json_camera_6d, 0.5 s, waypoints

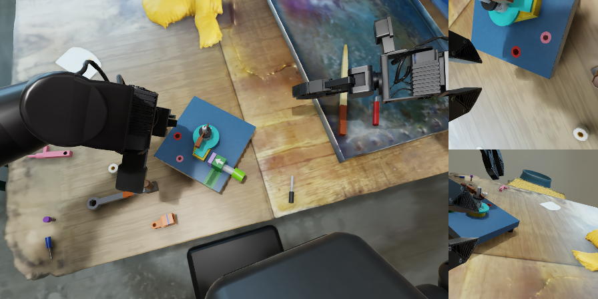R 187 -142 615, -87 6 49, 49 -4 87, 35. L -161 -80 601, -10 -16 98, -97 -19 -13, 34. Camera 709, 0 -32 -95
{"right": {"position": [0.187, -0.142, 0.615], "rotation": [-0.066, -0.998, -0.004, 0.487, -0.036, 0.873], "gripper": 0.035}, "left": {"position": [-0.161, -0.080, 0.601], "rotation": [-0.209, 0.969, 0.132, -0.972, -0.191, -0.134], "gripper": 0.034}}

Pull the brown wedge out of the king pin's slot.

{"right": {"position": [0.187, -0.142, 0.615], "rotation": [-0.066, -0.998, -0.004, 0.488, -0.036, 0.872], "gripper": 0.035}, "left": {"position": [-0.107, -0.043, 0.595], "rotation": [-0.297, 0.917, -0.265, -0.949, -0.314, -0.022], "gripper": 0.034}}
